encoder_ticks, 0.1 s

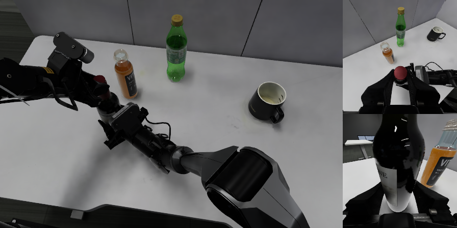R joints 55 139 -78 -5 -42 1, 343 196 72, 51 83 -23, 85 -53 -1, 61. L joints -10 74 -52 -29 34 42, 339 193 227, 58 -37 -73, -53 -85 0, 29. Camera 21 -29 689, 50 8 -86, 16 -99 0
2674,3629,1166,1996,1573,2060,61,1931,2890,1453,1714,2434,2528,29

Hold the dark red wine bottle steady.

2728,3623,1170,2204,1579,1934,20,1857,2874,1467,1940,2373,2199,0
